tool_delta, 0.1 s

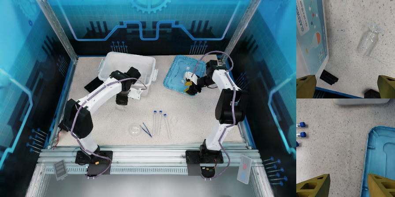R 228 827 547, -68 72 15, 20 -1 98, 40. L -149 803 480, -19 94 28, -9 27 -96, 68. Camera 959, 0 87 50, 100 0 0

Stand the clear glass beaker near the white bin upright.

R500500500500500500501 L504522509503495519501
